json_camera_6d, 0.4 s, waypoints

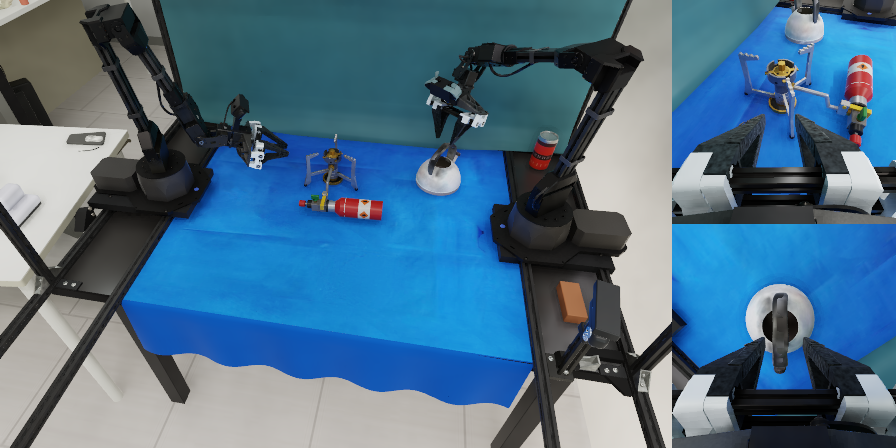R 285 -226 1148, -25 83 50, -68 -52 52, 39. L -138 -199 1159, 94 9 33, 18 70 -70, 30. Camera 792, -1 -71 -70
{"right": {"position": [0.285, -0.226, 1.148], "rotation": [-0.694, 0.213, -0.688, -0.677, -0.520, 0.521], "gripper": 0.039}, "left": {"position": [-0.138, -0.199, 1.159], "rotation": [0.289, -0.714, -0.638, 0.180, 0.695, -0.696], "gripper": 0.030}}

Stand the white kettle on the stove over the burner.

{"right": {"position": [0.285, -0.210, 1.158], "rotation": [-0.693, 0.208, -0.690, -0.679, -0.509, 0.528], "gripper": 0.038}, "left": {"position": [-0.138, -0.199, 1.159], "rotation": [0.288, -0.715, -0.637, 0.181, 0.693, -0.697], "gripper": 0.030}}
